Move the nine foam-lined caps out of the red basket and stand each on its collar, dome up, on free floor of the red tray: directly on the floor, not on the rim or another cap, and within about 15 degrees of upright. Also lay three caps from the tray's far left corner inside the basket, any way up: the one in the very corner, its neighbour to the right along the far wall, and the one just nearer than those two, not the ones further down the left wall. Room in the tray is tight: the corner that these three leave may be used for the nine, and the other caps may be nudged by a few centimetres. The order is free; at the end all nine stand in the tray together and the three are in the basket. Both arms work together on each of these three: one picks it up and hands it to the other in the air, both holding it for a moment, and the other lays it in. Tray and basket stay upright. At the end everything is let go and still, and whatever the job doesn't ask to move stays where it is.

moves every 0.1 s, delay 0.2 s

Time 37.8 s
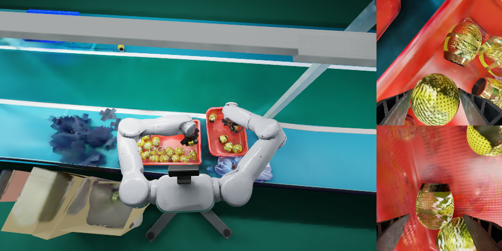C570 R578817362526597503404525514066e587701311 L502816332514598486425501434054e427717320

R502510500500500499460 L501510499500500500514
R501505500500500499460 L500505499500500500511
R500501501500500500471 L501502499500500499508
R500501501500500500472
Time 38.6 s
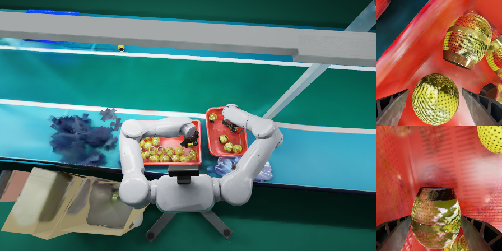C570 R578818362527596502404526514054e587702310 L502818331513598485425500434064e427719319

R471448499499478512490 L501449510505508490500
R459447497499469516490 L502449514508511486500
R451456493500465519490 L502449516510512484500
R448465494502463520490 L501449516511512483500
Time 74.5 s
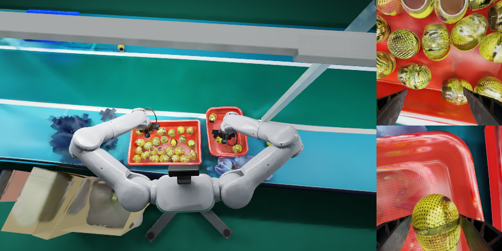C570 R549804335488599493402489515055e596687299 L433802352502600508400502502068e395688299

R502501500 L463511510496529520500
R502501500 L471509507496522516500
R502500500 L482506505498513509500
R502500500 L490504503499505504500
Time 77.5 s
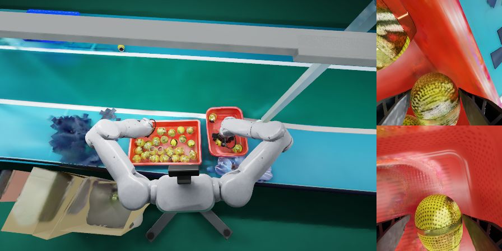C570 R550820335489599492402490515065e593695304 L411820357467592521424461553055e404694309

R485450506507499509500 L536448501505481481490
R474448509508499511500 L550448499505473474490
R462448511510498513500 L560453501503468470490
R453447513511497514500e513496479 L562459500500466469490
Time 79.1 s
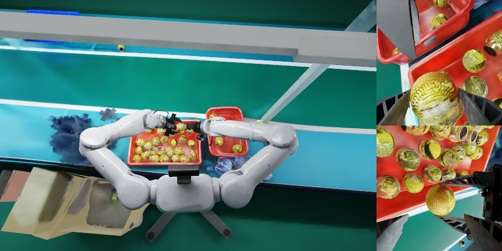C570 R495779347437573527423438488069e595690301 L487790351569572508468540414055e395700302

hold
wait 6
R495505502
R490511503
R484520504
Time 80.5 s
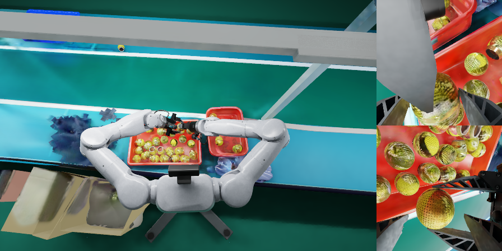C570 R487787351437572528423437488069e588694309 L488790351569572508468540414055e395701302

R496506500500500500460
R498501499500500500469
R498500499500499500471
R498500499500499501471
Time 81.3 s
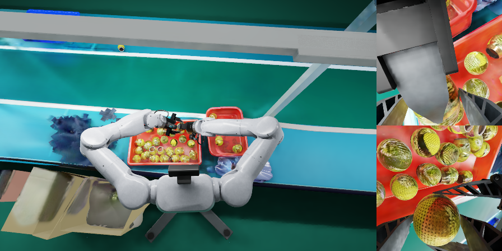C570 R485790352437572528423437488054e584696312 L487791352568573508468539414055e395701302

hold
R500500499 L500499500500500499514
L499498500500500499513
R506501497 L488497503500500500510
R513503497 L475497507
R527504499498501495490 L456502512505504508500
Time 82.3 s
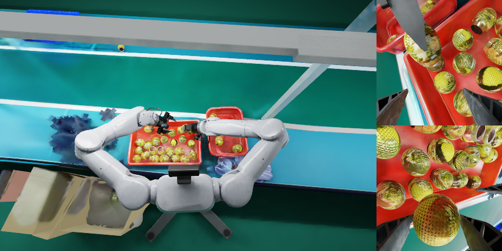C570 R499793349445581522416446490054e589693308 L467792355555583507447541425067e393697299

R570509515492502477490 L436523508510528535511
R570511514492501477490 L438523508505529535507
R570511513492501477490e492495505 L440522506502529534500
R562510511492501479490e491499507 L457515506501519524500e515502513
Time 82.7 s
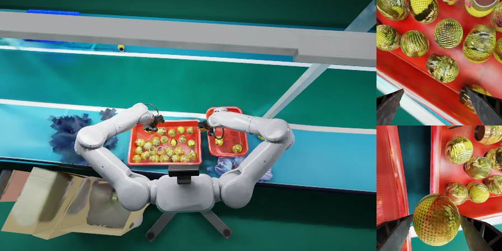C570 R527797353475596510403475495054e589687307 L441802357510599506408512462077e397692302

R553510509493501482490 L474510502499510514500
R531508505496500489490 L488505502499504506500
R514504503498500495490 L494502502
R505501501 L495501501
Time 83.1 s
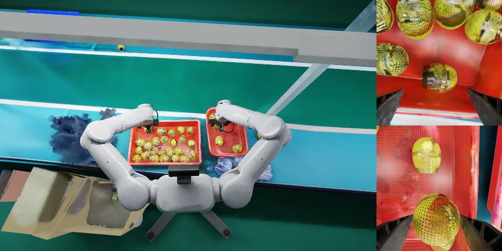C570 R548800356499600501400499497054e585686309 L430806359489599506402490482078e402692307

R504501501 L496501501
R503501500 L496501501
R503501500 L496501501
R503500500 L497500500
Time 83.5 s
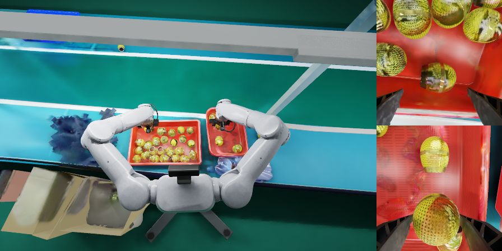C570 R548800356500600500400500497054e584686310 L430807359488599506402490482078e402692307

R503500500 L498500500
hold
hold
hold
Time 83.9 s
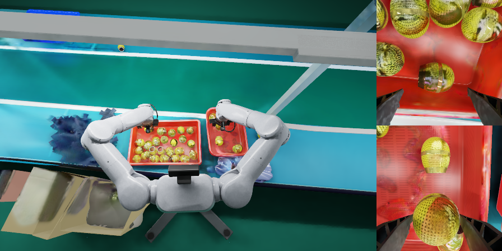C570 R549800356500600500400500497054e584687310 L429807359488599506402489481078e402692307

R501505500 L498505501500501498500
R500510500 L497510501500503497500
R500521500 L494520500499504496500
R500528500 L493527500499504495500
R500532498 L493531500499502497500
R499532498 L495531499
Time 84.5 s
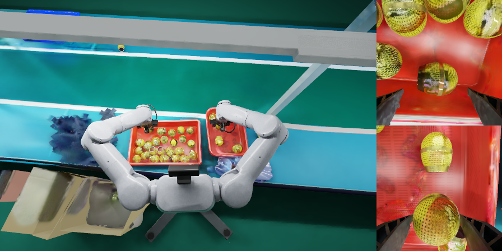C570 R549807357500600500400500497054e583690312 L428813360494600507401495488078e402696307

R498526499 L499524500
R498519499 L499518500
R498511500500500500514 L500510501500501500460
R499505500501500500511 L501505500500501500460
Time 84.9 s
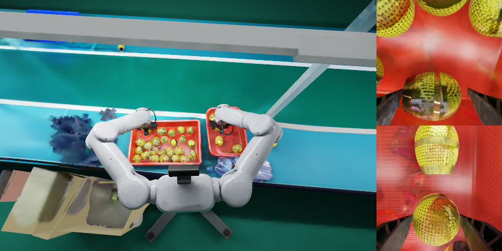C570 R549817356501600500400501497054e581696314 L426823360495600507401495488078e403701309

R498502500501500501509 L501502500500500500461
R498501499 L501501500500500500463
R499491499 L501490500500500500463
R499482500 L502480500500499499463
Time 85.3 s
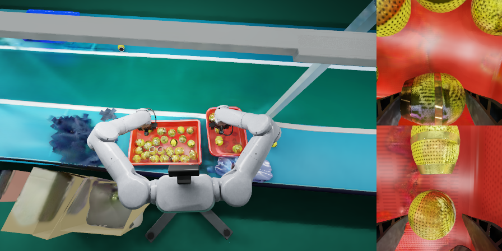C570 R549819356500600500400500498064e581696314 L426824360495600507401495488063e403701309

R495466500502500504500 L514463500501494495490
R491455499504500508500 L524453499501490491490
R480449497507500515500 L545448499501483484490
R470448496509500520500 L558448497500476480490
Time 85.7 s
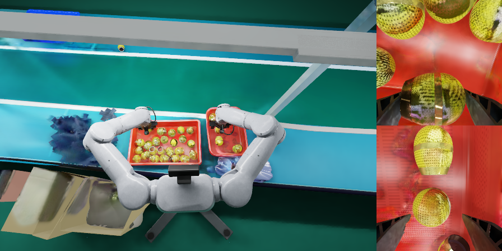C570 R547807356495600502400495497064e586691309 L431812359500600506402501480063e400696306

R463448494510501523500 L567452495497474478490
R461449494511501524500e535505458 L568457495495474477490
R460462492511501524506e530515464 L568474495493474477490
R460475492510501524506 L568488493491475477490
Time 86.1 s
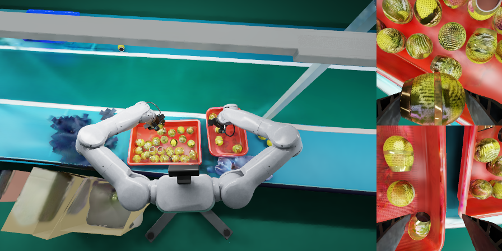C570 R533787353466593514406466494064e599688296 L457793357528596507421527444063e397693302

R460489489509500523500 L568498490488476477490e502526508
R461497488509500522500 L569500490486477476490e505530509
R465502487507500520500 L562501490486481478490
R468502488506500518500 L553501491487484482490
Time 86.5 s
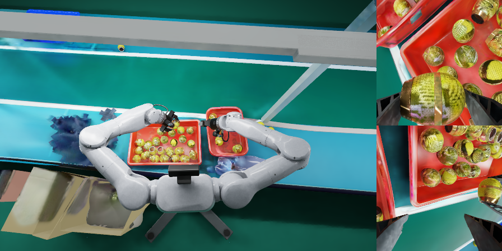C570 R517780351438573528422439487070e606694287 L484790355556582509460536416063e397698304

R480503492504500511500 L533500496491490489490
R489503493501500505500 L518501497495496494490
R495501497 L507500501499498498490
R497500498 L503500500
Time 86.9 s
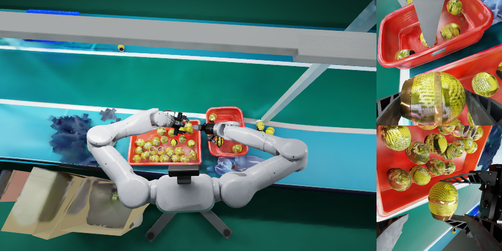C570 R508781348427559533434427483070e607699287 L499790353569572508480529407063e399706306

R498499499 L502498500
R498499499 L502498500
R498499499 L502498500
L502499500
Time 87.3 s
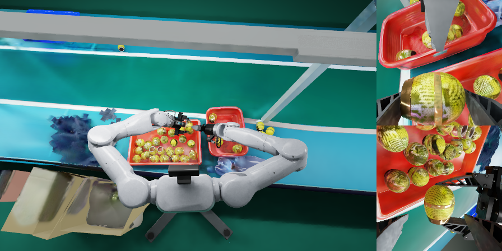C570 R508780348426559533434427483070e607699287 L499790353569572508480529406063e400706307

hold
hold
hold
hold
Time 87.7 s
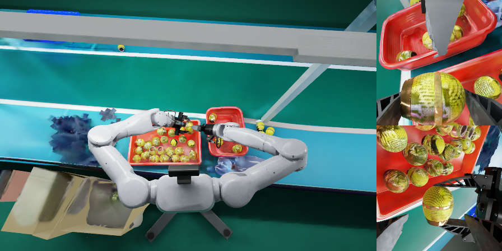C570 R507780347426559533434427483070e606699289 L500790353569572508480529406063e400706307

R494504502
R489508504
R481514507
R477518508
R478518506
R482516505
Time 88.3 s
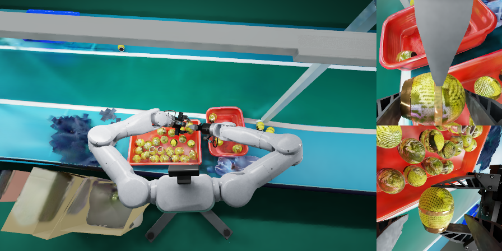C570 R501785351426558534434427483070e602700295 L500790353569572508480529406063e400706307

R490509503499499500460
R496504501500499500460
R499501500500500500469
R499500500500500500471
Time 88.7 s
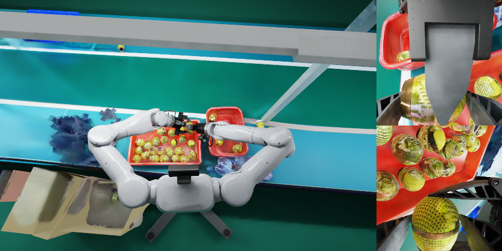C570 R496789352426559532434427483055e597701301 L499790353569572508480530406063e400706307

R499500500500500500471
R499500500500500500471
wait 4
L499499500500500499514
R500500499 L498499500500500499505
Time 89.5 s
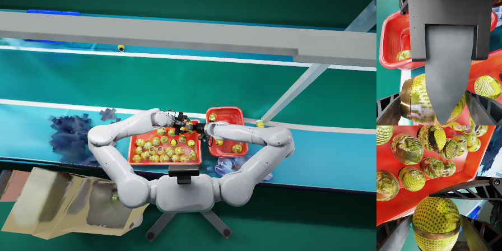C570 R496789352426559533434427483055e597701302 L499790353568572508480530407063e400706307

R506500498 L487499502
R513501498 L474500505
R525504498498500497490 L463501506
R534506497496500494490 L459501505
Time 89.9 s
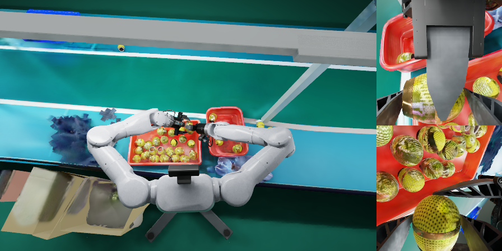C570 R498789351426559532434427482055e598701300 L496789352570571507480530407068e397706305

R550508498493501488490 L466503502
R562511499491501482490 L475504499
R568510501490500480490 L485504497
R569510500489500479490 L489504498
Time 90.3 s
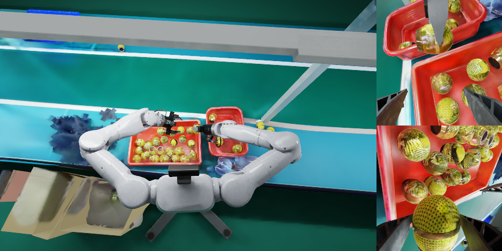C570 R516794348437574523423438488055e602698294 L485789353570571508480530407068e392705299

R570510500489500479490 L493503500
R569510499489500479490 L495502500
R569511499489500479490 L496502501
R568512498489499479490 L496502501
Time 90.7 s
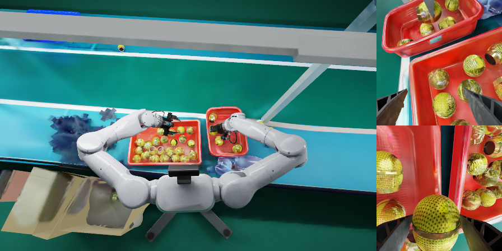C570 R544799346462592507407462496055e604693291 L483789352570571508480530407068e391705298

R555510499491499483490 L496503501
R541507499493499487490 L496503501
R522504499496500493490 L497502501
R509502499499500497490 L498501501
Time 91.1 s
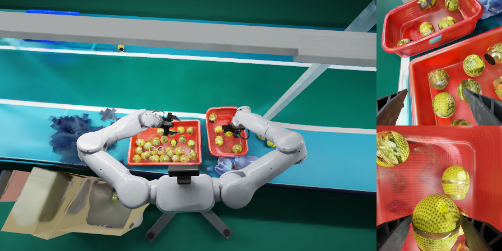C570 R566803345485599494401485497055e601691293 L483790352570571508480530407068e391705298

R503501499 L498501501
R502501499
hold
hold
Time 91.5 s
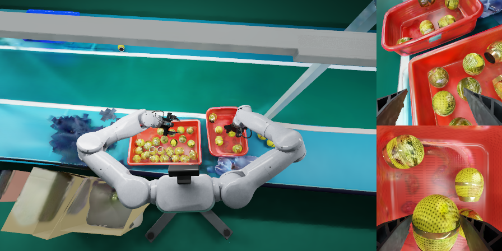C570 R568803344488599493401488497055e600690295 L482790352569572508481530407068e391705298

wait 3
R501505500
R501510500
R501521500
R500528501
R500532499e488511518
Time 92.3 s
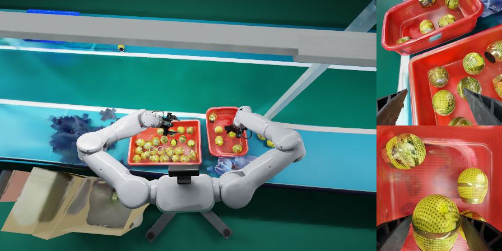C570 R568807345488599494401488498055e599692297 L482790352569572508481530407068e391705298

R499532498e487512518
R501526498
R501520498
R500511500499500500514
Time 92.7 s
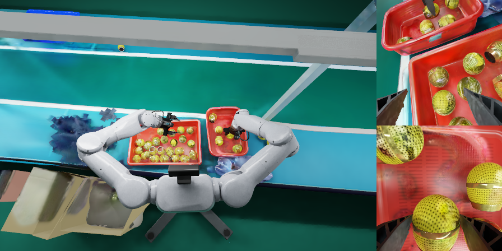C570 R568819344488599493401488498054e596696302 L482790352569572508481530407068e391705298

R499505500499500500511
R499501500500500500509
hold
R499490500
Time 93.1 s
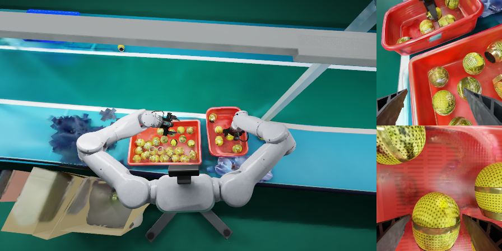C570 R569822344488599493401488498064e595698303 L482790352569572508481530407068e391705298

R499480501500501500500
R490470515504509504500
R482464528507516508500
R472464546509519511500
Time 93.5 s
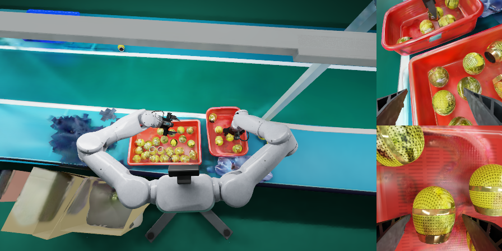C570 R567816346486599495401486503064e596695302 L482790352569572508481530407068e391705298

R465468556509521512500
R464483559507520512500
R464497556506519513500
R477505536503512508500
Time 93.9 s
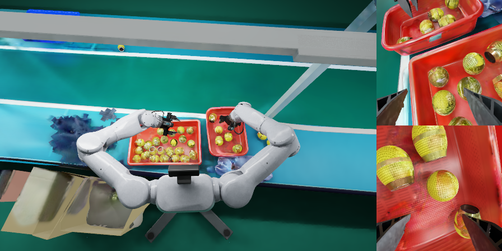C570 R554803367470595513410467529064e595694302 L482790352569572508481530407068e391705298

R488506517501505503500
R495504506
R497501502
hold
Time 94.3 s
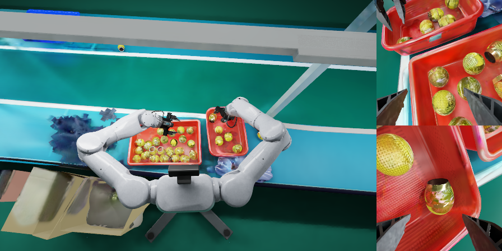C570 R547805377465592519417460538064e591697307 L482790352569572508481530407068e391705298

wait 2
R497505501501501501500
R495509501502503501500
R493519500502504501500
R489525500502505502500
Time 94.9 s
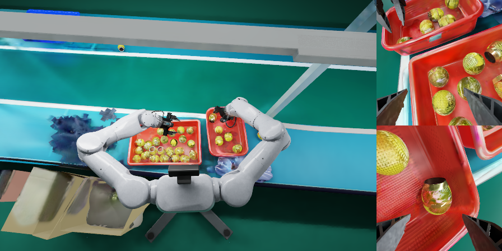C570 R547806378465591522418459540064e590698308 L482790352569572508481530407068e391705298

R489529501501503501500
R489528502
R490522503
R492517502
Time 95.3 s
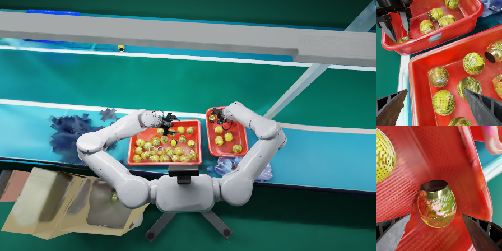C570 R543816379464590526421456542064e588703310 L482790352569572508481530407068e391705298

R496509502500500500461
R498505501500501500461
R499502500500501500471
R500501499500500500471
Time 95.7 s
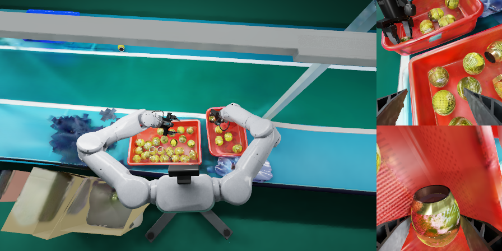C570 R541820380464590526421456543055e585706313 L482790352569572508481530407068e391705298

R500489499500499500471
R500477499
R499461500502494500490
R497452499504488500490
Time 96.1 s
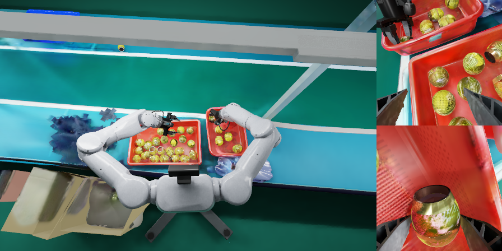C570 R541817379465590526420457542055e586704312 L482790352569572508481530407068e391705298

R487448495509477499490 L500498500503504501500
R477447490513469499490 L499497499506507501500
R463459482515464501490 L498493500513514501500
R455471479517462501490 L497491499518519501500
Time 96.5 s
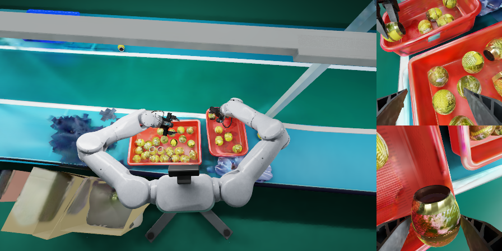C570 R535798377458588523411455510055e590695308 L482790352569572508475533409068e390704297

R451487474517462501490 L497488498520521501500
R449494474519462501490 L497488498521522501500
R449500472520462502490 L497488498522523501500
R448500471521463503490e490505510 L497489498521522501500
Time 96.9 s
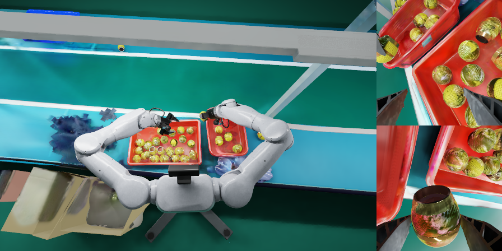C570 R517790368446582520423461450055e590691307 L480786352570571507450556434068e389703296

R449501471522465502490 L497488498521522500500
R448501471523465503490 L497487498522522500500
R454501473520470503490 L497488499520520500500
R461502476517477503490 L499489499517517500500
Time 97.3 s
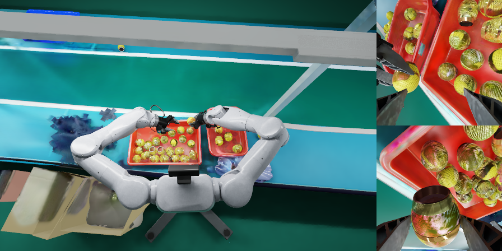C570 R496790358434573515462485409055e585692311 L478782351571570506433570475068e387702293

R475502484510486502490 L500493499510510500500
R487502490504493501490 L501496498505505500500
R495500497502497500490 L502498499502503500500
R498500498 L503498499
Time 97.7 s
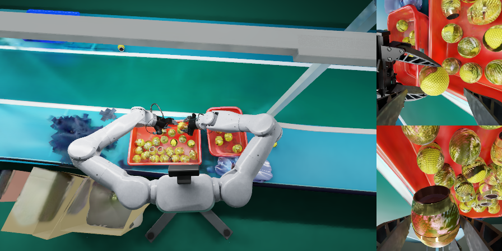C570 R485790352429569511484500401055e580692314 L477780351571570507430571499068e386702291

L502498500
L502499500
L502499500
hold
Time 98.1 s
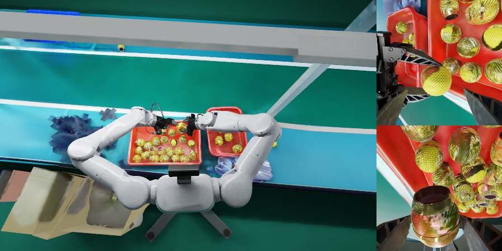C570 R485790352429569511485500401055e580693314 L477779351571570506430571500068e386703291

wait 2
L505506500500500498500
L510512501500500497500
L515520501499500497500
L520524501499501497500
L519522500
L516517500
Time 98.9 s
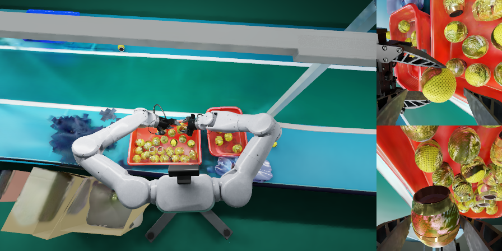C570 R485790352429569511485500401055e580692314 L483785352575566506434575500068e389705295

L510509500500500500460
L504505499500500500460
L501501500500500500471
L501500500500500500472
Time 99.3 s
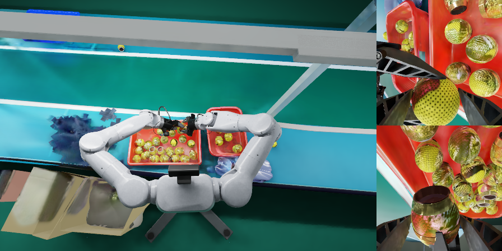C570 R485790352429570511485500401055e580692314 L488790352575566505434575500054e392708299

R501500500500500500514 L500500500500500500472
R503500500500500500513 L499500500
R514500498500500500511 L494500501
R525500497 L488500502
